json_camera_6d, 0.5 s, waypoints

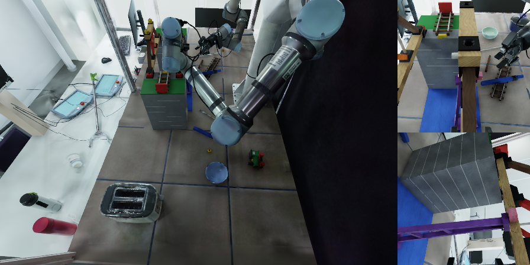R -8 -609 1284, -74 66 -16, -30 -53 -79, 48. L -119 -465 973, -3 -17 98, 100 -1 3, 34. Camera 1019, 1 -57 -82
{"right": {"position": [-0.008, -0.609, 1.284], "rotation": [0.602, 0.538, -0.591, -0.303, -0.530, -0.792], "gripper": 0.048}, "left": {"position": [-0.119, -0.465, 0.973], "rotation": [-0.004, -0.985, -0.171, 1.000, -0.009, 0.029], "gripper": 0.034}}

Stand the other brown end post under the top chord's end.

{"right": {"position": [-0.036, -0.624, 1.471], "rotation": [0.376, 0.660, -0.650, -0.764, -0.176, -0.621], "gripper": 0.048}, "left": {"position": [-0.119, -0.465, 0.974], "rotation": [-0.004, -0.985, -0.170, 1.000, -0.009, 0.029], "gripper": 0.034}}
